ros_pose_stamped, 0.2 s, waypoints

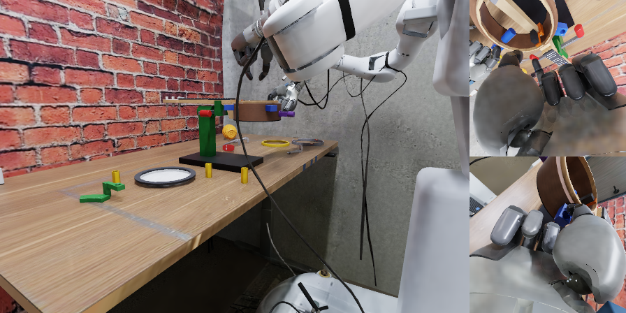R 447 -73 211, -15 98 -14, -19 11 98, 15, tips -60 -151 226, -59 -174 226, -30 -140 134, -6 -137 139, 10 -146 127. L 445 31 303, 9 -26 -96, 99 8 7, 21, tips -58 155 217, -56 185 217, -28 153 120, -7 157 116, 12 161 110. Camera 28 820 242, 52 -83 -22, -85 -53 0
right_pose: {position: {x: 0.4471, y: -0.0729, z: 0.2111}, orientation: {x: -0.123, y: 0.745, z: 0.656, w: 0.005}}
right_gripper: {position: 0.0148}
right_thumb: {thumb_x: -0.0604, thumb_y: -0.1506, thumb_z: 0.2262}
right_index: {index_x: -0.0590, index_y: -0.1743, index_z: 0.2259}
right_middle: {middle_x: -0.0296, middle_y: -0.1397, middle_z: 0.1344}
right_ring: {ring_x: -0.0060, ring_y: -0.1370, ring_z: 0.1394}
right_little: {little_x: 0.0096, little_y: -0.1465, little_z: 0.1271}
left_pose: {position: {x: 0.4452, y: 0.0314, z: 0.3034}, orientation: {x: 0.676, y: 0.724, z: -0.067, w: 0.122}}
left_gripper: {position: 0.0213}
left_thumb: {thumb_x: -0.0576, thumb_y: 0.1548, thumb_z: 0.2167}
left_index: {index_x: -0.0560, index_y: 0.1846, index_z: 0.2172}
left_middle: {middle_x: -0.0280, middle_y: 0.1533, middle_z: 0.1197}
left_ring: {ring_x: -0.0075, ring_y: 0.1571, ring_z: 0.1163}
left_little: {little_x: 0.0119, little_y: 0.1612, little_z: 0.1100}

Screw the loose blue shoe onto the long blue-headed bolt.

right_pose: {position: {x: 0.4529, y: -0.0676, z: 0.2089}, orientation: {x: -0.104, y: 0.752, z: 0.651, w: -0.013}}
right_gripper: {position: 0.0000}
right_thumb: {thumb_x: -0.0609, thumb_y: -0.1499, thumb_z: 0.2265}
right_index: {index_x: -0.0590, index_y: -0.1742, index_z: 0.2259}
right_middle: {middle_x: -0.0296, middle_y: -0.1398, middle_z: 0.1342}
left_pose: {position: {x: 0.4454, y: 0.0315, z: 0.3036}, orientation: {x: 0.673, y: 0.727, z: -0.066, w: 0.123}}
left_gripper: {position: 0.0240}
left_thumb: {thumb_x: -0.0574, thumb_y: 0.1554, thumb_z: 0.2165}
left_index: {index_x: -0.0558, index_y: 0.1840, index_z: 0.2170}
left_ring: {ring_x: -0.0075, ring_y: 0.1570, ring_z: 0.1163}
